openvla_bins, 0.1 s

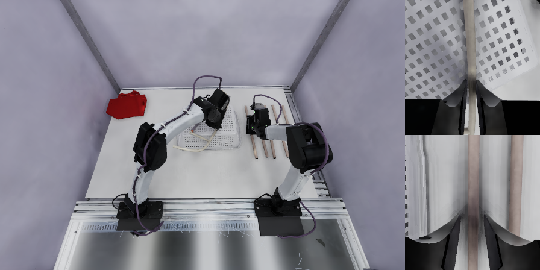R 274 -35 994, -1 -23 97, 100 -5 0, 29. L 74 -42 880, 32 10 94, 89 32 -34, 11. Camera 860, -2 -51 -86

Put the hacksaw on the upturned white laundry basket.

128 128 128 128 128 128 90 128 128 128 128 128 128 0
